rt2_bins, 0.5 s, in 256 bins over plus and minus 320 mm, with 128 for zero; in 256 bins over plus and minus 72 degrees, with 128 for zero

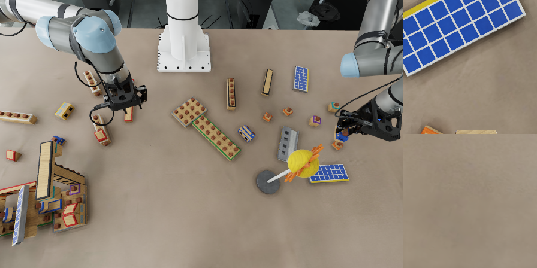R 400 -195 100, 0 0 -100, 30 -95 0, 53. L 532 576 114, 0 1 -100, -45 -89 0, 32. Camera 800 5 697, -43 7 -90, 6 100 5

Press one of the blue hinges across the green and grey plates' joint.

0 138 71 135 128 128 94 103 113 70 131 128 128 156 254
